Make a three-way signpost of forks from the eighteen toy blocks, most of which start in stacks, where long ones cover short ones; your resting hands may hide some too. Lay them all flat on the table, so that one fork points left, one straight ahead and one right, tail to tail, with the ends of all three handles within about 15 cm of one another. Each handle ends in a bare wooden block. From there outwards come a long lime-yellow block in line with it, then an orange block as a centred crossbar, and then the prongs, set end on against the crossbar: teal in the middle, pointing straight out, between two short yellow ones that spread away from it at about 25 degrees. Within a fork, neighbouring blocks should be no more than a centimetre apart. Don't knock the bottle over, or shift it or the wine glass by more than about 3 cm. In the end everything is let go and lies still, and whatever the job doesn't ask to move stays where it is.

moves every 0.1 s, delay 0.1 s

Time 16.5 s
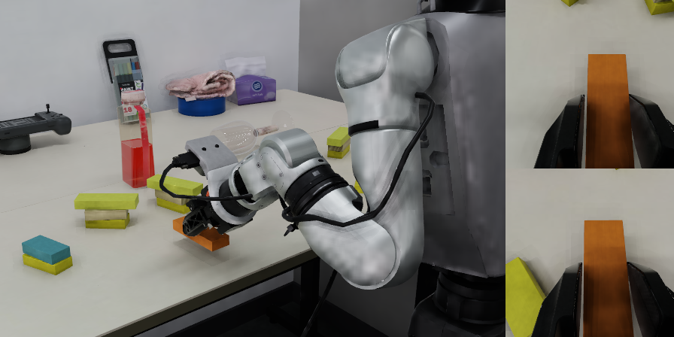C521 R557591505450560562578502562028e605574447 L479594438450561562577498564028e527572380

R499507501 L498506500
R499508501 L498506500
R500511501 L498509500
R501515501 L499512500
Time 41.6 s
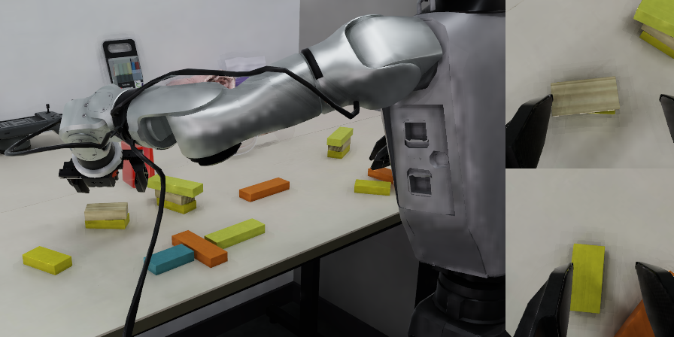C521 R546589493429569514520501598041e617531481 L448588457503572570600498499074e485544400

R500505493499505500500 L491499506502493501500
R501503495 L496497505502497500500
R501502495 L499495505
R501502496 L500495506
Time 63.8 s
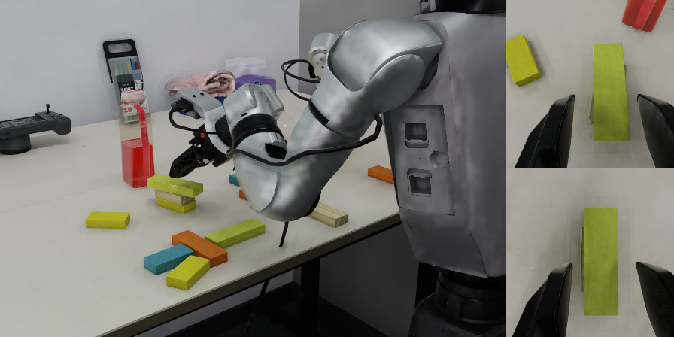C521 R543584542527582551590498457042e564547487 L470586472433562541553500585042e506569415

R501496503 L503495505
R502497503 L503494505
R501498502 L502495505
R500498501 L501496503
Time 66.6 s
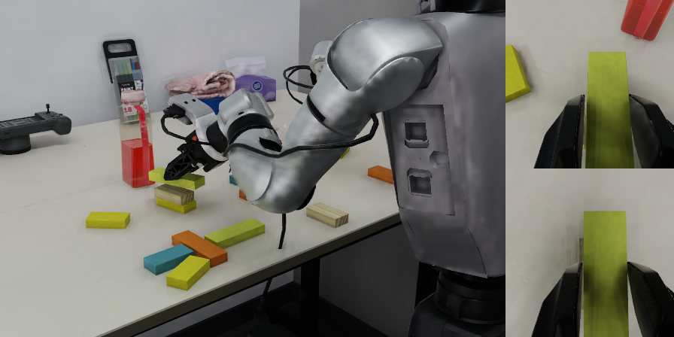C521 R545586544526580554592496461028e567548487 L467588476432561541552501585028e505568417

R498487487504471501490 L516492502501504500490
R497489482506462502490 L521496503502504500490
R495489480507457503490 L525499502501505500490e516509501
R495492477506454504490 L527498503501506500490e518510502
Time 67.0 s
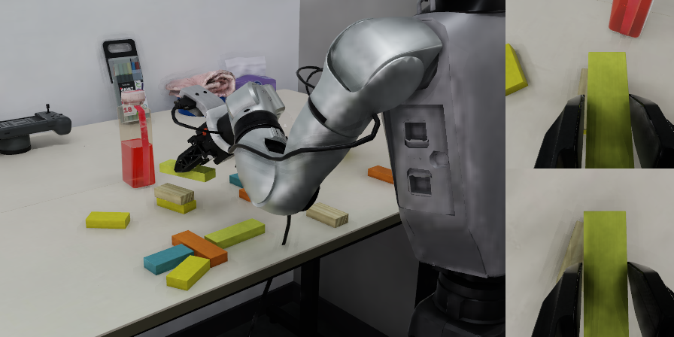C521 R546585538503577564600496499028e581555487 L474586476435561545557500582028e507569417

R495494476505453505490 L524497501500505501490
R496497475503454505490e540499493 L521496499500504502490
R497498475502455504490e537494493 L524498500500505501490
R501496478502456503490 L527498502500506501490
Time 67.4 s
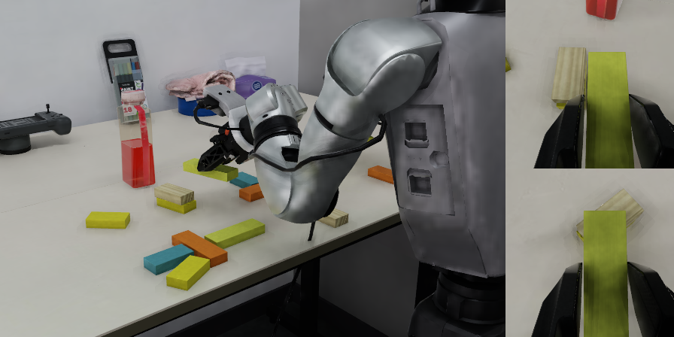C521 R543585529467575558587501548028e596556485 L481586477437561548561500579028e512572418

R506494481503457502490 L528499502500506500490
R504496479501456502490 L528499502500506500490e523507502
R503496478500456501490 L528499502500507500490e525507503
R503496478500456500490 L526502501500506501490
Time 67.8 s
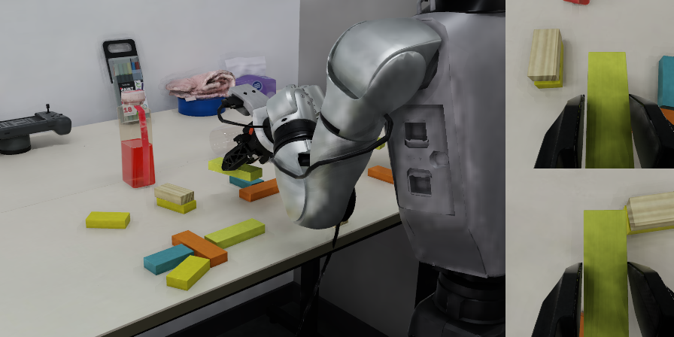C521 R545585520440574532549503587028e608548484 L491586478441561553567500574028e517574418

R503497487501472500490e507486499 L514502500500503502490e508503497
R506499488501473499490 L518504502501504501490
R506502485501467498490 L523507503501506500490
R509508483502459496490 L528510502501506500490
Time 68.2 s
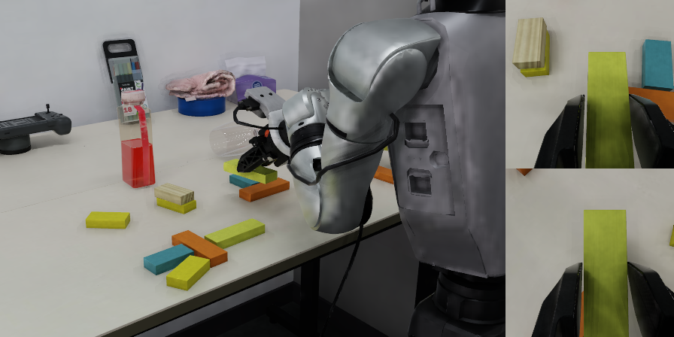C521 R545584511433574502509505600028e611542485 L497587477442561555570501572028e522575417

R509508483503458495490 L529510503501507500490
R509505491503473496490e494502504 L520506503501504499490e506502495
R509504490503474496490 L521506503501504499490
R506501495502484498490e496501502 L515505502501503499490e502501497
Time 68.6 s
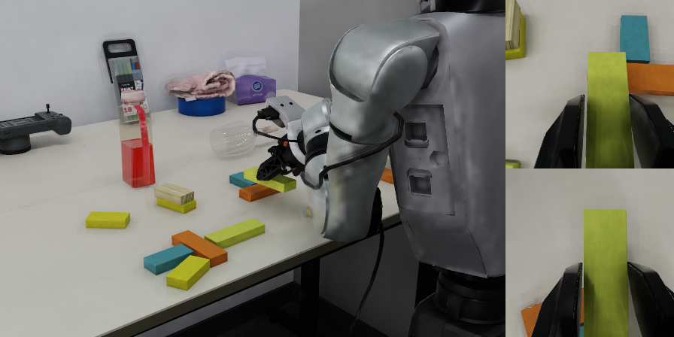C521 R548587503443577472461504592028e608542486 L504590478446560558574501567028e524576414

R504503495503483499490 L516506502500503499490
R504502499502490499490e497502501 L510504501e498500498
R503504498503486499490 L512505501500503500490
R503507498502489499490 L512505500
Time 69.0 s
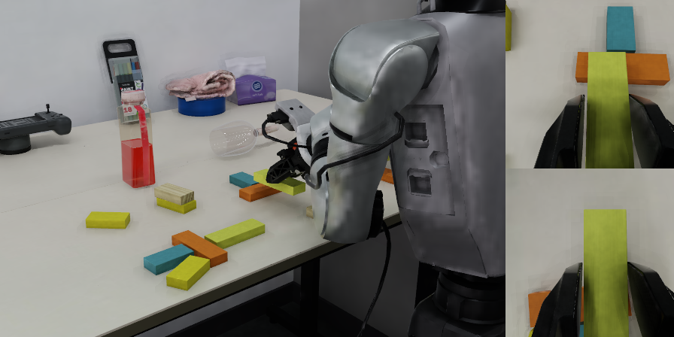C521 R549589500451579464444503583028e606543487 L508592478447560560576501565028e524576413

R502506500502493500490e497503501 L509503501e502501498
R502506502501496500490 L506504500
R501502503 L505503500
R501500504 L505503499
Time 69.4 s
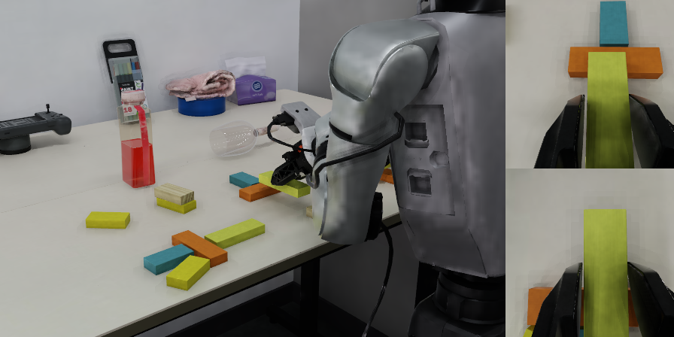C521 R550592498455580460437504577028e604544488 L509593479447560561576502565028e524576413

R500498505 L504502499
R500497505 L504502500
R500497505 L503501500
R499497504 L503501500
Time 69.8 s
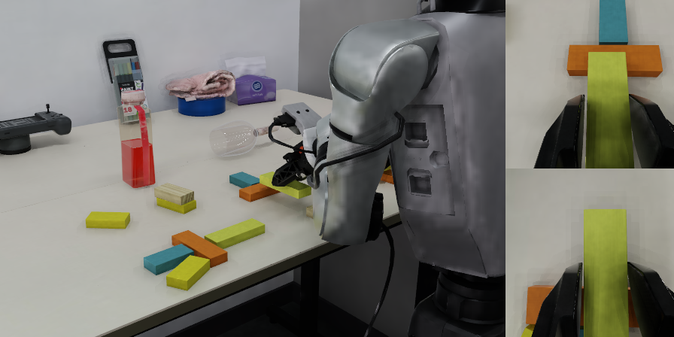C521 R551592498456580459436504577028e604544488 L510593479448560561576502565028e524576413

R499497504 L503501500
R500498503 L502501500
hold
hold
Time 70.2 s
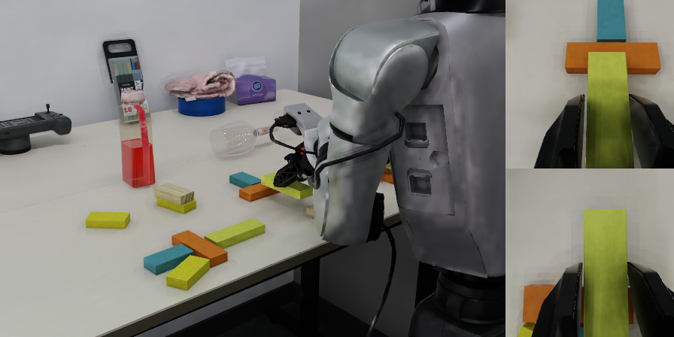C521 R550592499454580461437502578028e604544488 L510593479448560561577501564028e524577413

hold
hold
R499500497 L502501500
R499500497e502499499 L502501500e498500501
R497500494 L503502500499500499490
